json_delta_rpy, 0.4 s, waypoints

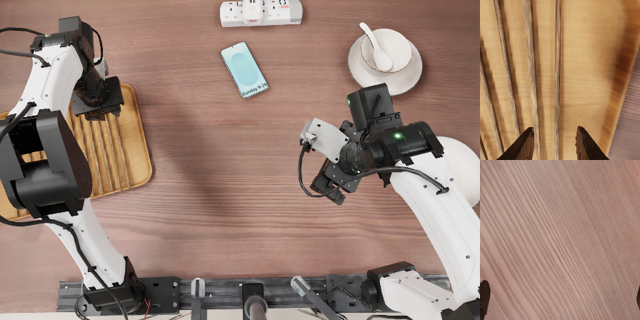R 239 -146 131, 16 29 -94, 87 -50 -1, 96. L 389 315 55, -5 -1 -100, 27 -96 0, 30. Camera 16 18 889, 30 1 -95, -1 -100 -1

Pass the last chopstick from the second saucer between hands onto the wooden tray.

{"right": {"position": {"x": -0.2, "y": 0.0, "z": -0.1}, "grip": 1.00}, "left": {"position": {"x": 3.3, "y": 0.0, "z": 74.0}, "rotation": {"roll": 0.3, "pitch": -1.9, "yaw": 0.1}, "grip": 1.00}}
